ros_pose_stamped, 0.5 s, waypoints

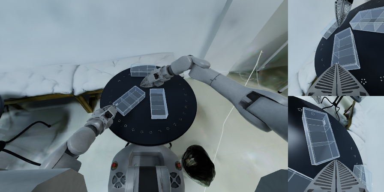R 584 34 88, 23 64 -73, 73 39 57, 0. L 407 200 85, 80 -14 -58, -51 -66 -54, 0. Base. Head 0 54. Camera 48 24 685, 59 0 -80, 0 -100 1
right_pose: {position: {x: 0.5838, y: 0.0337, z: 0.0885}, orientation: {x: -0.418, y: -0.831, z: -0.364, w: 0.045}}
right_gripper: {position: 0.0000}
left_pose: {position: {x: 0.4072, y: 0.1996, z: 0.0853}, orientation: {x: -0.799, y: 0.390, z: -0.441, w: 0.125}}
left_gripper: {position: 0.0000}
base: {forward: 0.0000, left: 0.0000, turn_left: 0.000}
head: {pan: 0.000, tilt: 0.942}

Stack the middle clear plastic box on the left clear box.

right_pose: {position: {x: 0.5943, y: 0.0340, z: 0.0872}, orientation: {x: -0.382, y: -0.850, z: -0.359, w: 0.042}}
left_pose: {position: {x: 0.3977, y: 0.2008, z: 0.0832}, orientation: {x: -0.809, y: 0.362, z: -0.442, w: 0.135}}
base: {forward: -0.0002, left: 0.0001, turn_left: 0.000}
head: {pan: 0.000, tilt: 0.941}
